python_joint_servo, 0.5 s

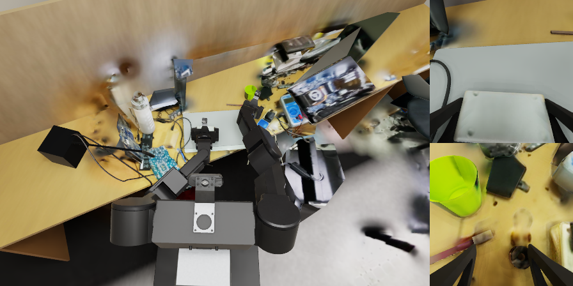R joints -56 4 49 -25 -56 -40 22, 701 -240 33, 66 -33 -68, -44 -90 1, 60. L joints 26 1 -44 71 17 42 -34, 557 22 35, 85 0 -53, 1 -100 1, 90. Camera -149 -18 1205, 47 -1 -88, 2 -100 2
right.servo_j([-0.986, 0.065, 0.853, -0.434, -0.981, -0.693, 0.377])
right.gripper.move(0.060)
left.servo_j([0.462, 0.012, -0.767, 1.246, 0.291, 0.736, -0.591])
left.gripper.move(0.090)

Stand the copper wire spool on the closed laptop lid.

right.servo_j([-0.987, 0.056, 0.854, -0.418, -0.986, -0.687, 0.391])
left.servo_j([0.469, 0.011, -0.768, 1.231, 0.286, 0.741, -0.586])
left.gripper.move(0.079)
